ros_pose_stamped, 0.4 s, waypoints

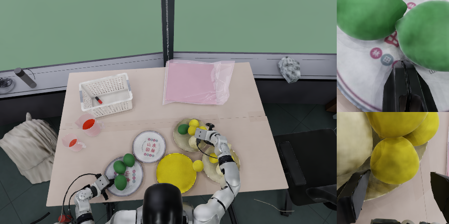R 425 -211 52, 59 23 -77, 80 -23 55, 71. L 178 259 15, 50 -62 -60, -79 -61 -3, 0. Camera 22 -19 1097, 44 1 -90, 0 -100 -1
right_pose: {position: {x: 0.4249, y: -0.2105, z: 0.0521}, orientation: {x: 0.716, y: 0.612, z: 0.318, w: 0.112}}
right_gripper: {position: 0.0715}
left_pose: {position: {x: 0.1782, y: 0.2592, z: 0.0152}, orientation: {x: 0.799, y: -0.401, z: 0.408, w: 0.183}}
left_gripper: {position: 0.0000}

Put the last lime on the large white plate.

right_pose: {position: {x: 0.4016, y: -0.2010, z: 0.1010}, orientation: {x: 0.713, y: 0.619, z: 0.305, w: 0.125}}
right_gripper: {position: 0.0721}
left_pose: {position: {x: 0.1712, y: 0.2602, z: 0.0054}, orientation: {x: 0.812, y: -0.390, z: 0.391, w: 0.189}}
